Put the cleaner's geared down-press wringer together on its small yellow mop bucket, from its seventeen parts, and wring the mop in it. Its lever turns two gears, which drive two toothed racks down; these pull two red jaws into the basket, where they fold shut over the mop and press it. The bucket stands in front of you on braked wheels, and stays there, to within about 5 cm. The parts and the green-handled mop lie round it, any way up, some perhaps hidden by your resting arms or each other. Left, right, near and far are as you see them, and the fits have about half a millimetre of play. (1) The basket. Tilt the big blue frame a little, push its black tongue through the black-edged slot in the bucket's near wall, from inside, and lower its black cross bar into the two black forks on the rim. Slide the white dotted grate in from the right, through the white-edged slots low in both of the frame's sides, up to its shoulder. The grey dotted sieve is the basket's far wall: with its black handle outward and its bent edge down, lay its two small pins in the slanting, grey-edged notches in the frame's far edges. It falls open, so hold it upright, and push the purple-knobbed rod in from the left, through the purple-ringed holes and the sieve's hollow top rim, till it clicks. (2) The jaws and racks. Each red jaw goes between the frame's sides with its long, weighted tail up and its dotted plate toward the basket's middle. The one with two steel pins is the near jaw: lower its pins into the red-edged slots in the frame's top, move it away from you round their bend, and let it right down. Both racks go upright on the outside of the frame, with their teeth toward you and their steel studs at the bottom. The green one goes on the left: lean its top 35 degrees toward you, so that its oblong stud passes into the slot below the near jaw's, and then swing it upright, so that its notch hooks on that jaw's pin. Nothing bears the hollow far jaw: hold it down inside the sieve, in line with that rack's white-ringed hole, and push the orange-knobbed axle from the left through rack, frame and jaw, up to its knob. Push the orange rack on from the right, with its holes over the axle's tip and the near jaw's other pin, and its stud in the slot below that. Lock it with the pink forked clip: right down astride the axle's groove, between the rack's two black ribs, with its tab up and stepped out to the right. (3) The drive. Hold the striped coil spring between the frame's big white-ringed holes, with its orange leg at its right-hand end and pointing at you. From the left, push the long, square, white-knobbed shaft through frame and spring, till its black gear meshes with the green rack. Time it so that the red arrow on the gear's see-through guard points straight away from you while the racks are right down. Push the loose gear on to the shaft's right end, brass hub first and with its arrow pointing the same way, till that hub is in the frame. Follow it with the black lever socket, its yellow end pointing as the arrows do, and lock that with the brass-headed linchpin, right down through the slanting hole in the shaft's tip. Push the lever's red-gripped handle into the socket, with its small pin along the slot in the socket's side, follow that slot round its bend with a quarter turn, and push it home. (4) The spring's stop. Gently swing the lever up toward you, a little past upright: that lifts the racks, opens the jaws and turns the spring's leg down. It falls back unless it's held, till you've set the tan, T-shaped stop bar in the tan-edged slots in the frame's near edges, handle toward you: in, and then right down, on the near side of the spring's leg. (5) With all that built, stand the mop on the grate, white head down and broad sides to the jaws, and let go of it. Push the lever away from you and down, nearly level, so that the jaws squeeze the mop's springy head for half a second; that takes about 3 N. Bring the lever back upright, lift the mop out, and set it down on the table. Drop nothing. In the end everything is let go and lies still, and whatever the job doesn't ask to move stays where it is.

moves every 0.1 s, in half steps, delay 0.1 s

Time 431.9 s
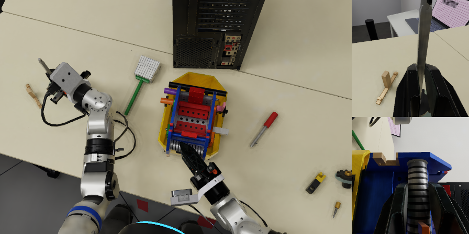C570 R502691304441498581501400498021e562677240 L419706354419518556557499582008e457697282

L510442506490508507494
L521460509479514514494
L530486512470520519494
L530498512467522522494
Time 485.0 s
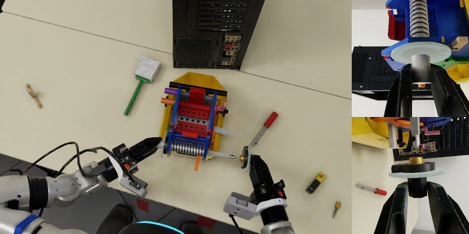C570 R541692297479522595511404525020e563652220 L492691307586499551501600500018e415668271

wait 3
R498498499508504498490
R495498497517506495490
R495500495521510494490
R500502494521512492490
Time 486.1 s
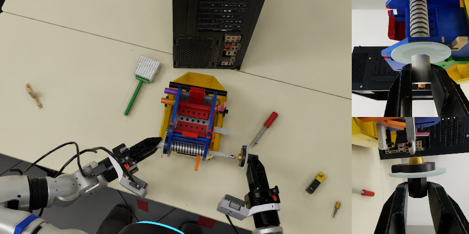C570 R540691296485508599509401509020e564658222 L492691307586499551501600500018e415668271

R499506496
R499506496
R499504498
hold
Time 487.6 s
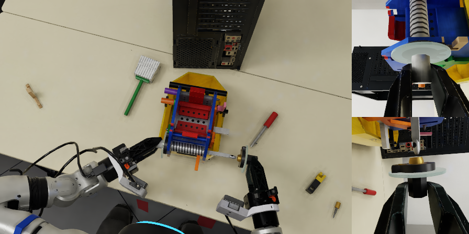C570 R540692296486509599508401510020e565658223 L492691307586499551501600500018e415668271

R488498503
R490498503
R490498503
R492498502
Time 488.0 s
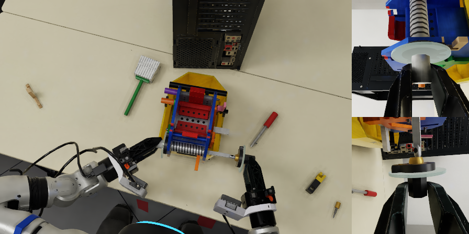C570 R538692296486509599508401510020e565659223 L492691307586499551501600500018e415668271

R492498502
R494498500
R494498500
R494498500
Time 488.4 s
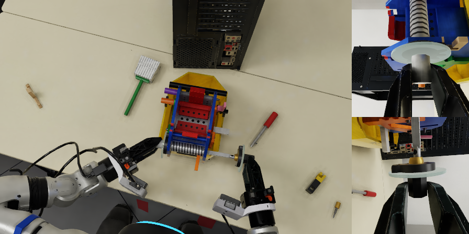C570 R538692297486509599508401510020e565660224 L492691307586499551501600500018e415668271

R496498501
R496498501
hold
hold
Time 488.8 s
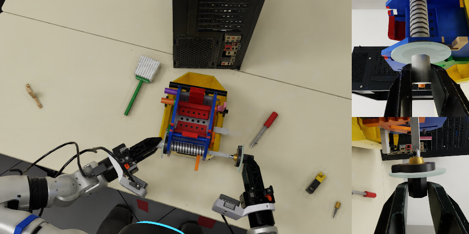C570 R538692297486509599508401510020e565660224 L492691307586499551501600500018e415668271

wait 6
R500500500
hold
R496500501
R494500502
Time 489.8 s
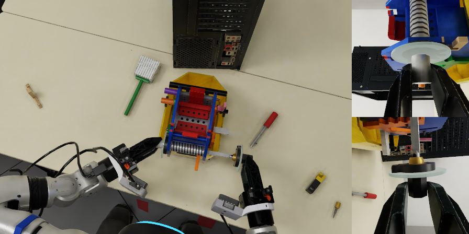C570 R537692297485509599508401510020e565660224 L492691307586499551501600500018e415668271

R490500501
R490500501
R490500501
R490500501
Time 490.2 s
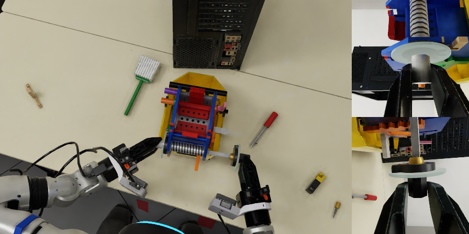C570 R536692297486509599509401510020e565662225 L492691307586499551501600500018e415668271

R490500501
R490500501
R492500500
hold
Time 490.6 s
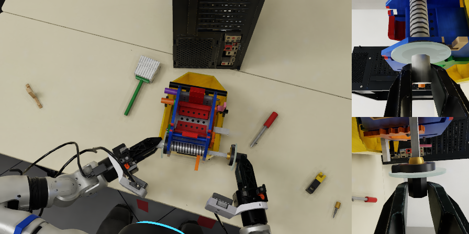C570 R534692297486509599509401510020e565663225 L492691307586499551501600500018e415668271

hold
hold
hold
hold
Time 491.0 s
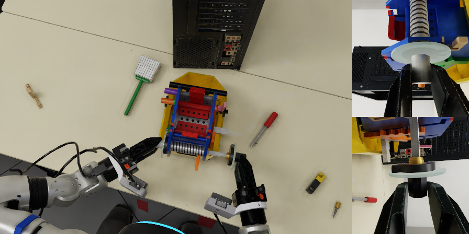C570 R534691297486509599508401510020e565664226 L492691307586499551501600500018e415668271

R486500502
R478500504
R474500503
R488500501
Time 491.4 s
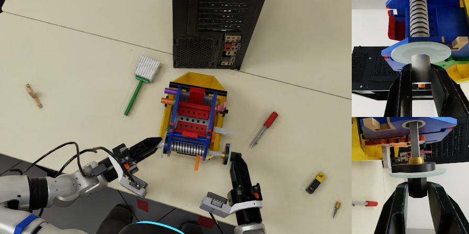C570 R531691298485509599509401510020e565666227 L492691307586499551501600500018e415668271

R488500501
R484500501
R479500500
R477498498
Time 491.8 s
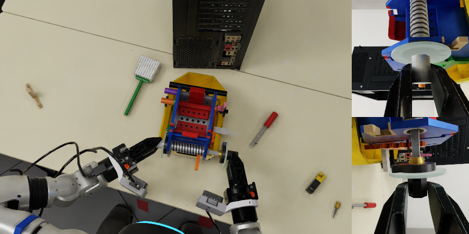C570 R529692299486507599508401509020e565671228 L492691307586499551501600500018e415668271

R475496499e479584462
R480494502e482566472
R488490501
R492492500
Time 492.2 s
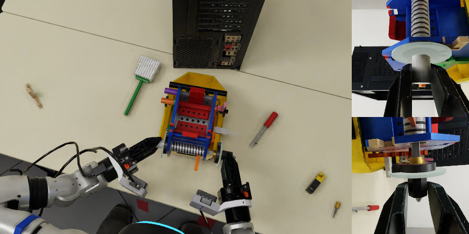C570 R527692299487509599509401510020e562682224 L492691307586499551501600500018e415668271

R495494497
R495496497
R495496497
R495496497
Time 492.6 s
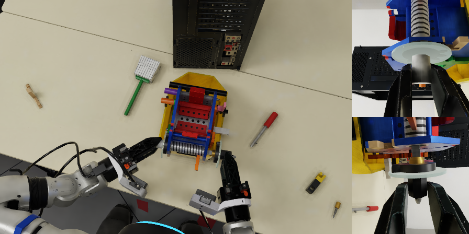C570 R526692299487509599508401510020e562682224 L492691307586499551501600500018e415668271

R495496497
R495496497
R495496497
R495496497
R495496497
R493496498
R493496498
R495496497
R493496498
R493496498500500500490
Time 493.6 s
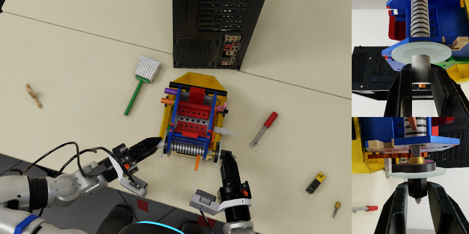C570 R526692299486509599507401510020e562682224 L492691307586499551501600500018e415668271

R493496498500502500490
R493496498
R493498498
R489496499
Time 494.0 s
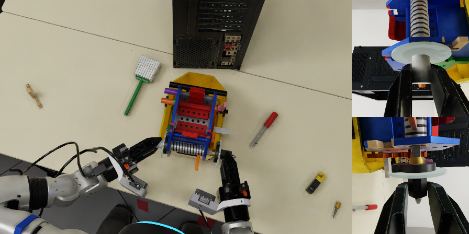C570 R526692299488509599506401510020e561684224 L492691307586499551501600500018e415668271

R487498499
R485498498
R483498499
R481496499
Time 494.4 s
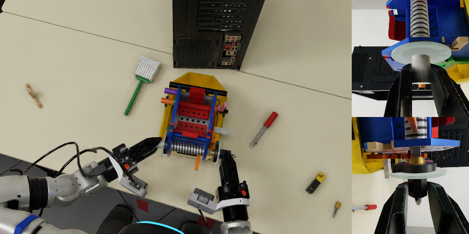C570 R526692299489509599506401510020e561685225 L492691307586499551501600500018e415668271

R481496499e488526501
R481496499e485526500
R483496499
R481498499
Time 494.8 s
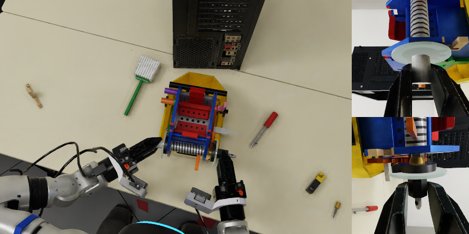C570 R524692299489509599507401510020e559688225 L492691307586499551501600500018e415668271

R481498499
R483498499
R485498498
R485498498
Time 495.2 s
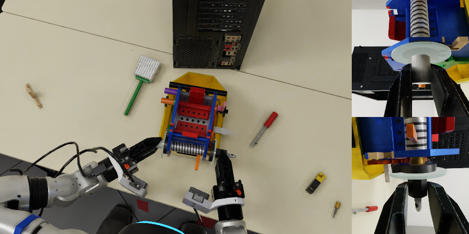C570 R524692299490509599506401510020e559689226 L492691307586499551501600500018e415668271

R487498499
R487498499
R489498499
R489498499
